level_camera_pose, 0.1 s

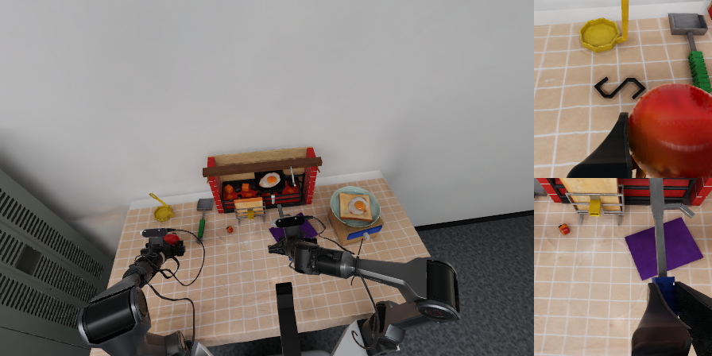R 44 749 376, -13 78 61, 98 2 19, 18. L -380 854 425, -5 70 71, 100 2 6, 73. Camera 939, -2 76 65, 100 3 0
R511687344487578561598502519018 L405714356495570571600502506073

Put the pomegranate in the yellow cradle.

R511687344487578561598502519000 L395707360473572563596524514068
